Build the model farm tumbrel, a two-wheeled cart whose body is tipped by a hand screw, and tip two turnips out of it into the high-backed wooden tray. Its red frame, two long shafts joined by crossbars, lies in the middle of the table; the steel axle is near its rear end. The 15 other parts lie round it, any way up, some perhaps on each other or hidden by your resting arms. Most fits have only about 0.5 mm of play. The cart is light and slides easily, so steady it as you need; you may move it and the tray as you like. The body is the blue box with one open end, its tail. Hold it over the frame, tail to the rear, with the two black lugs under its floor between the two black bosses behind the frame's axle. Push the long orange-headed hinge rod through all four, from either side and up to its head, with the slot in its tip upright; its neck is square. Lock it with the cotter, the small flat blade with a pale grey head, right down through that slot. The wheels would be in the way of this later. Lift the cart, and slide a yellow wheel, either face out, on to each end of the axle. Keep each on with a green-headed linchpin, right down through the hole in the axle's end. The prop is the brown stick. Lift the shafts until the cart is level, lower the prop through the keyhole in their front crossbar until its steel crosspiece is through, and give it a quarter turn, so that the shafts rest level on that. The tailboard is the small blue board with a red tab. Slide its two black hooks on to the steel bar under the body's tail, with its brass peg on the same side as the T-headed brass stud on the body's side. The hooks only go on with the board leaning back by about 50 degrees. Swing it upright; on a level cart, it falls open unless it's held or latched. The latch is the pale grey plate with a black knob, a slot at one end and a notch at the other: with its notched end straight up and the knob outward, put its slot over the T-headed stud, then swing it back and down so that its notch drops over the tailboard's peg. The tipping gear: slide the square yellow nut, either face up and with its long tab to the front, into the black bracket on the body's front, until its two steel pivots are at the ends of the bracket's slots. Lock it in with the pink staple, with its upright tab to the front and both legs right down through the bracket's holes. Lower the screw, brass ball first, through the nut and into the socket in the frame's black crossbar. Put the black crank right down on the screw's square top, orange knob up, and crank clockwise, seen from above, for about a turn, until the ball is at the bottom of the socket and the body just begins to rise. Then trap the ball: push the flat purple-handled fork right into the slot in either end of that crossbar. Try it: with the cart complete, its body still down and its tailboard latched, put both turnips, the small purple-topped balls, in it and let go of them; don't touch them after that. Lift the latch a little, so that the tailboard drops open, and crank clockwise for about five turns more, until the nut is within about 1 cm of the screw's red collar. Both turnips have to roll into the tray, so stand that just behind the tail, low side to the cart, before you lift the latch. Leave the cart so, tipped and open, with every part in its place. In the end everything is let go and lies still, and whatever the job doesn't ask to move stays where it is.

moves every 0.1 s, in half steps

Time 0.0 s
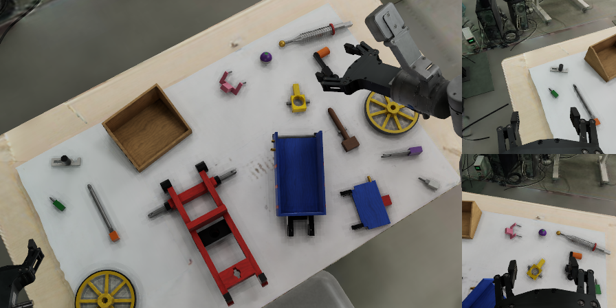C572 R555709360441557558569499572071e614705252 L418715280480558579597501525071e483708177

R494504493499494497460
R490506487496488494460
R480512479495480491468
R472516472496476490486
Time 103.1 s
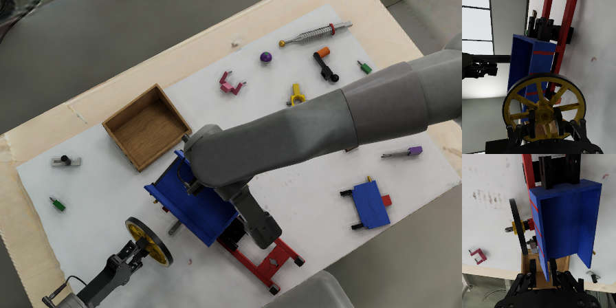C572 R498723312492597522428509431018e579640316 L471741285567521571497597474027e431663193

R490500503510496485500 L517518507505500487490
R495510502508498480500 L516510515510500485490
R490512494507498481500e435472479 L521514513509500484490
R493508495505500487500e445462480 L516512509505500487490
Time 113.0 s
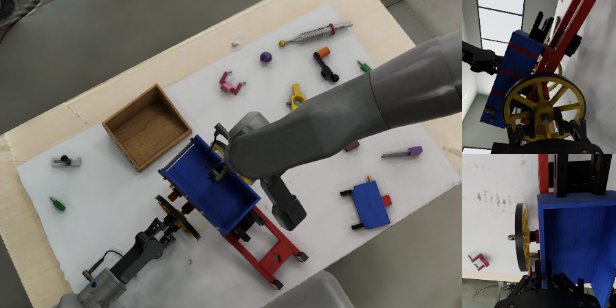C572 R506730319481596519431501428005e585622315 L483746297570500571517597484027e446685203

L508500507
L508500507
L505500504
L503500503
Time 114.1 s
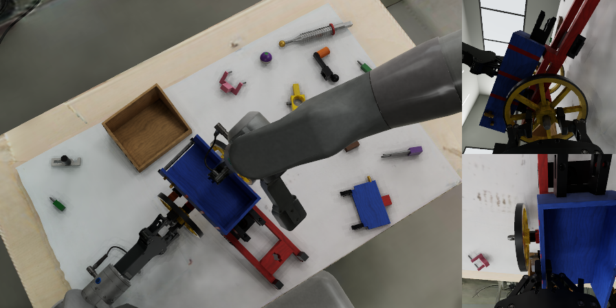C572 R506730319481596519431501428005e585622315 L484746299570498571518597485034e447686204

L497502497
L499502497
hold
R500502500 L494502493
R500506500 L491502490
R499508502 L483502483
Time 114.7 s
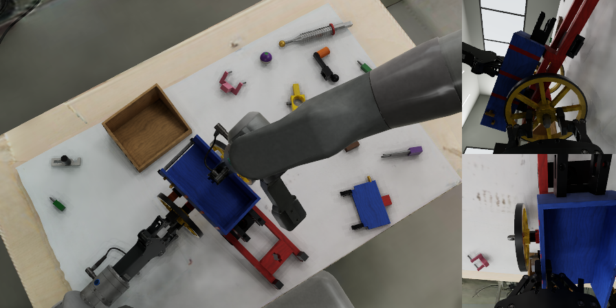C572 R506731319481596519431500428005e585623315 L483746297570498571518597485033e446686203

R501508503 L478502479
R501508503498502499495 L474502473
R501508503 L472502467
R500506500 L478504479
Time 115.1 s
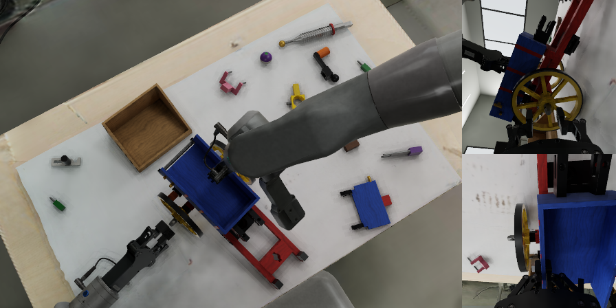C572 R505732319481596519430500428005e584623316 L478746293570498571518597485033e445685201

R501504498500500500514 L490504492
R500504500500500500507
R503504499
R504504500
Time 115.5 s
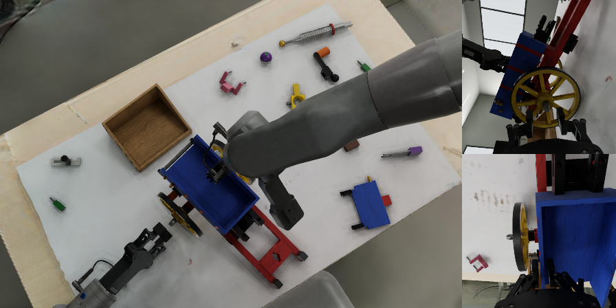C572 R505732319480596519430500428012e584623316 L478746292570498571518597485033e445685201

R504504500
R504504500
R505500498
R505494498
R505484498 Le503506488
R507478498 Le503506488
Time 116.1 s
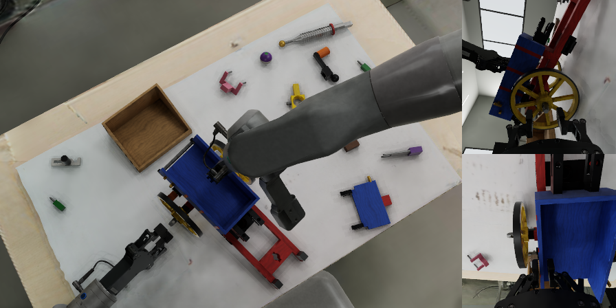C572 R505729319480596519430500428012e585622315 L478746292570498571518597485033e445685200

R506484500
R504488500e513502501
R505490498e512504503
R506492496
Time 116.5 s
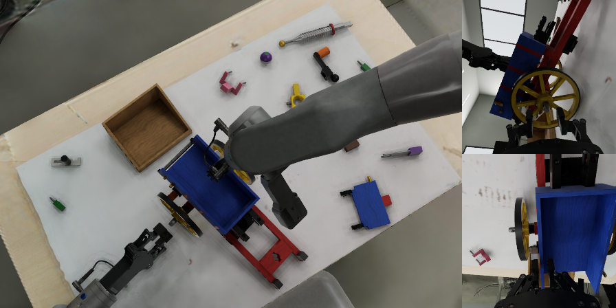C572 R506726319480596519430500428012e587621315 L478746292570498571518597485033e445686200

R505492498
R504490500
R504490500
R504492500
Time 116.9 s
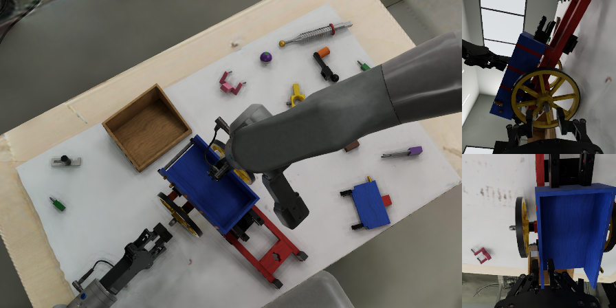C572 R506724318480596519430500428012e588620315 L478746292570498571518597485033e445686200

R504496500
R504500500
R504502500
R504504500
R504504500
R504502500
R504502500
R502502501
R502502501
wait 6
L496500500495498507491
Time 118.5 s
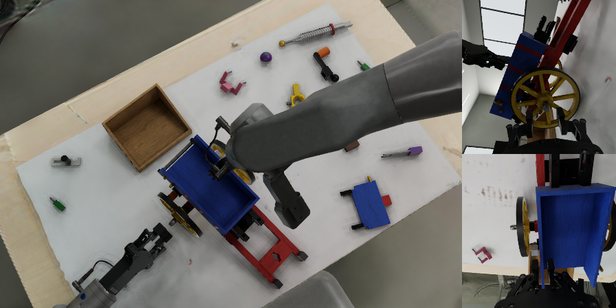C572 R506723318480596519430500428012e588620315 L478747292570500572517597484032e445685199

L493502502491496512491
L485494505491496518494
L481492510489496523500
L469488513487494527500
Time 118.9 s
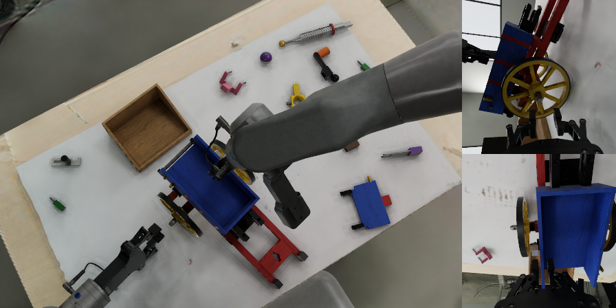C572 R506723318481596519430500428012e588620315 L474748292566518573503596474025e439679192

L467488513486494529500
L462486515484494530500
L459486516484494530500
L454482518486496531500
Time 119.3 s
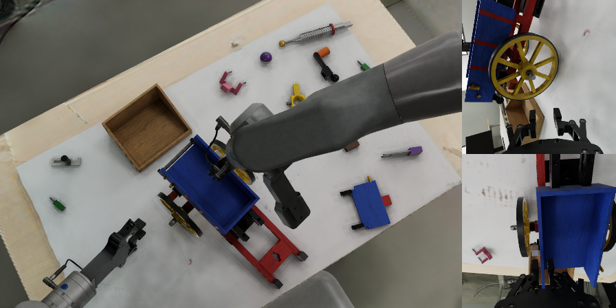C572 R506723318481596519430500428012e588620315 L465748294555542572483590460025e434671187

L451484519484496530500
L450484523484496530500
L451486521484498530500
L448486522484498530500
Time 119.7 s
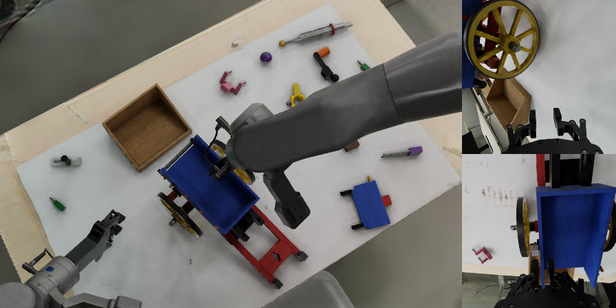C572 R506723318481596519430500428012e588620315 L454748297542563565465577447025e431665188

L445486524481498531500
L447488524482498529500
L451488526482498529500
L450494523480498529500
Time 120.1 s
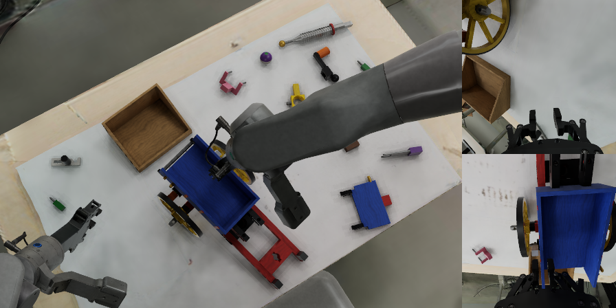C572 R506723318481596519430500428012e588620315 L442747300524581554451558435025e430661194

L451494526480500529500e504498545
L452498524480500529500e507502548
L456498523481500527500
L459500522478500528500
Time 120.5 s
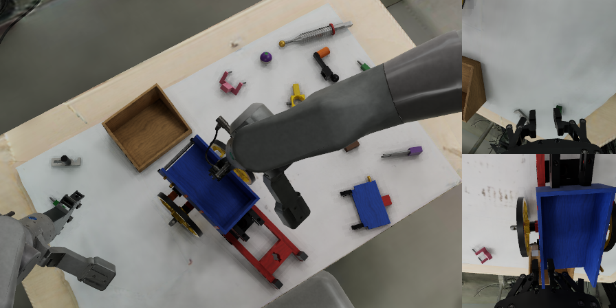C572 R506723318481596519430500428012e588620315 L431749303505592539442535427025e432661203

L464502520480500524500
L479500515489502517500
L482502512490502515500
L483506510488500515500
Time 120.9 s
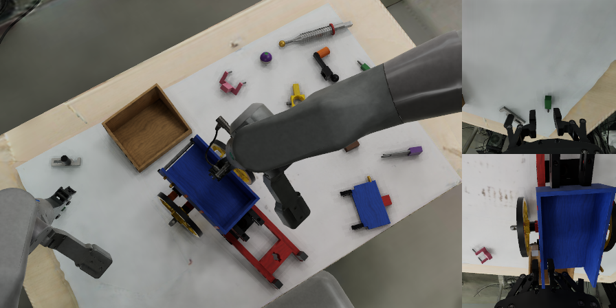C572 R506723318481596519430500428012e588620315 L426750305493596529438519424025e434661212

L487504512489500513500
L488504508489500511500
L493500508495502507500
L493502508495502507500
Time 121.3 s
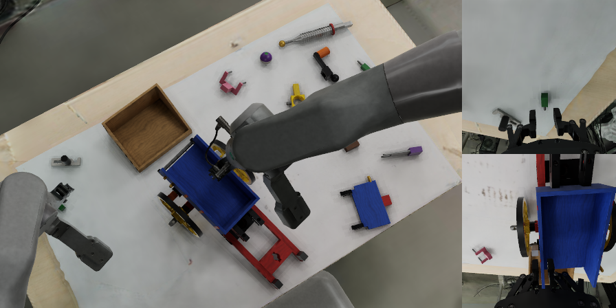C572 R506723318481596519430500428012e588620315 L424751306487597522437509423025e436661218

L491504507492500510500
L494504510491500512500
L494502509493502508500
L498500506
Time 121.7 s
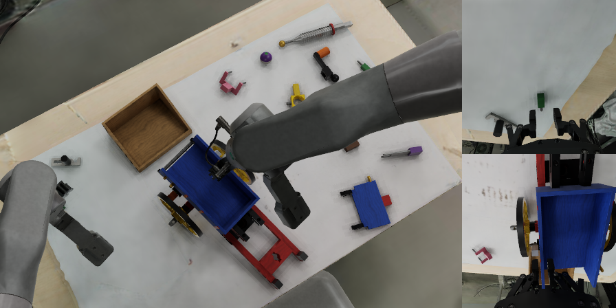C572 R506723318481596519430500428012e588620315 L422753306482597517437501423025e438661222

L498496506
L499496504
L500496504
L500496504
L500496504
L500496504
L500496504
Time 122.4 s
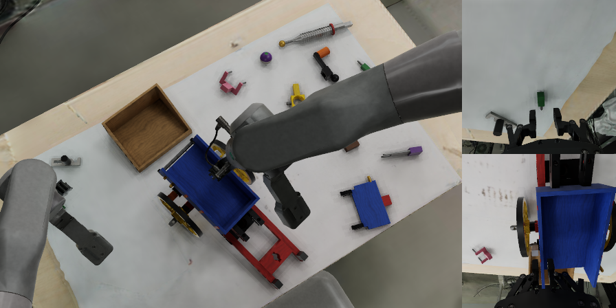C572 R506723318481596519430500428012e588620315 L422752307481597517437501423025e439661223

hold
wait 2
L501510503
L500520504
L502528501
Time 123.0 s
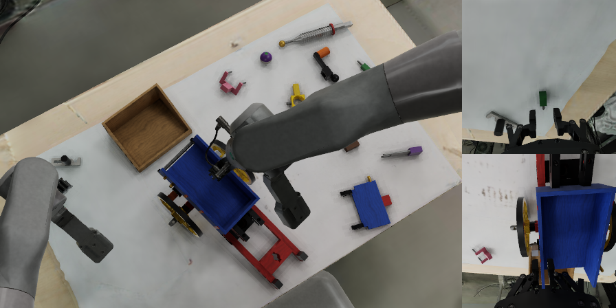C572 R506723318481596519430500428012e588620315 L422754308481597517436501423025e440662224

L501532498
L501530498500502500493
L503528499500502500493
L501522498498500499495
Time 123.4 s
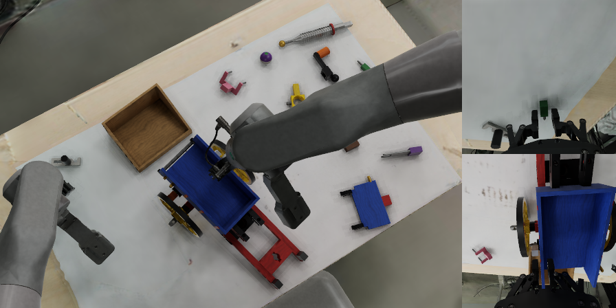C572 R506723318481596519430500428012e588620315 L421759308481597517436501423019e441663225

L501518498
L501512498
L503510497
L503508499500500500482
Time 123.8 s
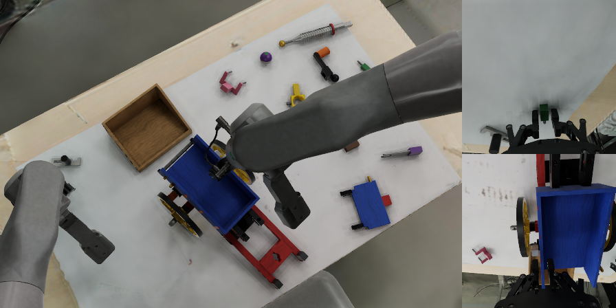C572 R506723318481596519430500428012e588620315 L421760308481597517436501423014e442664227

L503506497500500500482
L503504497500500500491
L503504497501500498491
L501504496500500500491
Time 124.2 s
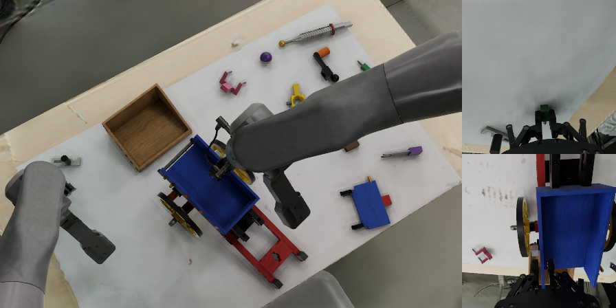C572 R506723318481596519430500428012e588620315 L421760308481597517436501423010e442664226

L501498496
L503492497
L501482498
L501472503
